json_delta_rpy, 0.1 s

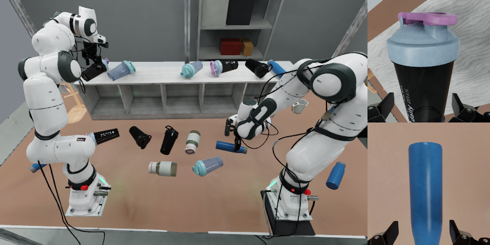R 270 -314 57, -1 1 -100, 97 -23 -1, 79. L 653 641 400, -8 22 -97, -46 -87 -16, 88. Camera -441 -3 967, 71 2 -70, 2 -100 -1

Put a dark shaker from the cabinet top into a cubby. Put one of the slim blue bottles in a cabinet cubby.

{"right": {"position": {"x": 0.2, "y": 0.2, "z": -4.6}, "grip": 0.88}, "left": {"position": {"x": -0.1, "y": 1.0, "z": -4.4}, "grip": 1.00}}
